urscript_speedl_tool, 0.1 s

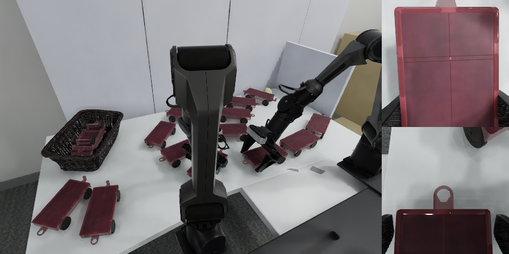R 219 534 543, -47 86 -20, -39 0 92, 93. L 57 529 505, 24 95 17, 81 -10 -58, 74. Camera 569, 0 58 81, 100 0 0

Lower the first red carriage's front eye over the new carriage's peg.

speedl(in_tool([0.005, -0.001, 0.000, 0.00, 0.00, 0.00]), a=5) # right
rq_move(23) # right
speedl(in_tool([0.028, 0.021, -0.080, -0.13, -0.02, 0.35]), a=5) # left
rq_move(98) # left
